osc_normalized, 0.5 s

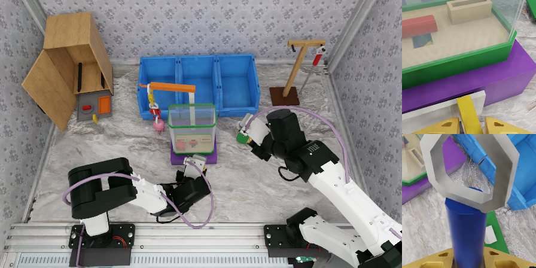R 253 -164 208, 62 34 -71, 73 -58 36, 16. L 222 5 43, 84 -27 -47, -31 -95 0, 15. Camera -153 -5 943, 49 0 -87, 0 -100 0

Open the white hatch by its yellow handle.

[0.000, 0.000, 0.000, 0.000, 0.000, 0.000, 1.00, -0.123, 0.096, -0.012, 0.064, 0.072, -0.442, 0.73]
